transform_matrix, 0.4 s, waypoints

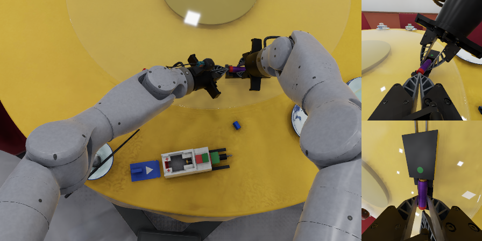R 594 -186 62, 27 36 -89, -95 -4 -31, 17. L 582 -142 64, 51 -73 -46, -82 -58 1, 0. Camera 130 -48 940, 31 3 -95, 8 -100 0
right matrix: 0.151 -0.951 0.270 0.594 -0.931 -0.045 0.363 -0.186 -0.333 -0.306 -0.892 0.062; gripper: 0.017
left matrix: 0.271 -0.817 0.509 0.582 -0.372 -0.577 -0.727 -0.142 0.888 0.008 -0.460 0.064; gripper: 0.000

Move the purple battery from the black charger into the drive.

right matrix: 0.153 -0.941 0.301 0.595 -0.900 -0.007 0.436 -0.186 -0.408 -0.338 -0.848 0.064; gripper: 0.003
left matrix: 0.272 -0.816 0.509 0.581 -0.391 -0.577 -0.717 -0.139 0.879 -0.005 -0.476 0.060
